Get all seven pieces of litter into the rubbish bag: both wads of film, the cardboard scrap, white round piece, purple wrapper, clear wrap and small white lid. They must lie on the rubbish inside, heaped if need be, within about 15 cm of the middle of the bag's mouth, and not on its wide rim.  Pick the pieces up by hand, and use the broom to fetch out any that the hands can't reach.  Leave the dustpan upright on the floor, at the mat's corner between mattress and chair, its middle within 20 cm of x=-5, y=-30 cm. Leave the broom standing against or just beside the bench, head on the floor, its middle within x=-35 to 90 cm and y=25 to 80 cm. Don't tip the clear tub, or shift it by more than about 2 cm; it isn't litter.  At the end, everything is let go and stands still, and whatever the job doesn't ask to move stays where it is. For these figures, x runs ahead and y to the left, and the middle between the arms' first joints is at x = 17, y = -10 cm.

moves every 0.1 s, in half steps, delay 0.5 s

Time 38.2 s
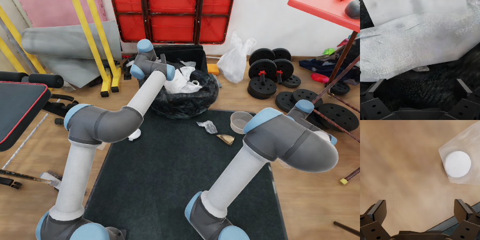C550 R653727403500600500439500421085 L465680489516594532517529406084

L461424423
L475450450
L489478479
L499496498
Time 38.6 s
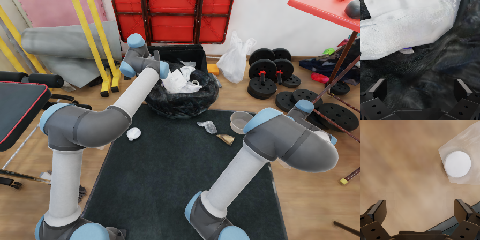C550 R653727403500600500439500421085 L458666475516594532517529406084

hold
hold
hold
hold
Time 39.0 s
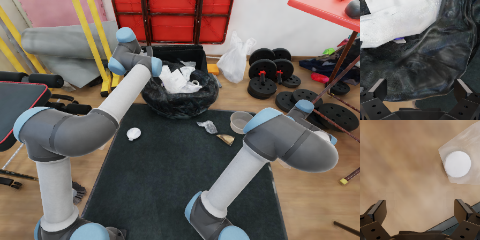C550 R653727403500600500439500421085 L453656464516593532517529406084

L495510496
L489544483494494501500
L477588467488488502500
L466630446481482503500
L453660426478480505500
L445678403474476507500
L438680386473474508500
L437670372475474509500
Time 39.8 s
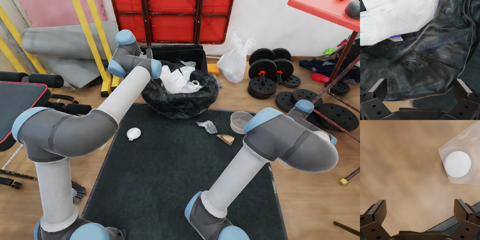C550 R653727403500600500439500421085 L452661462515594530518527406084

L438654370477476508500
L445628377480478509500
L454596402483482507500
L470556437491490505500
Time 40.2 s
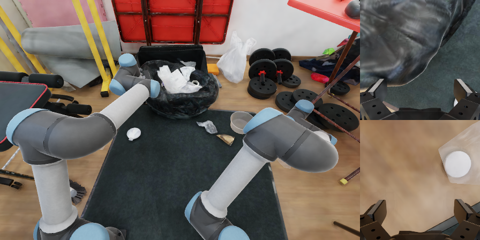C550 R653727403500600500439500421085 L443690447508598517530514406084

L485524472
L496504493
hold
hold
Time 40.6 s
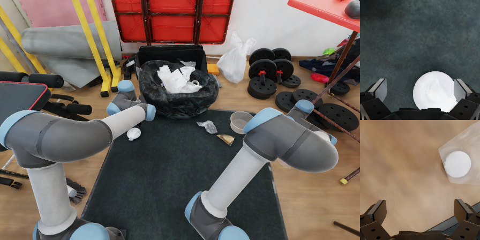C550 R653727403500600500439500421085 L433718424502600502543501410084

hold
L504510503
L509522504501498502500
L512530505
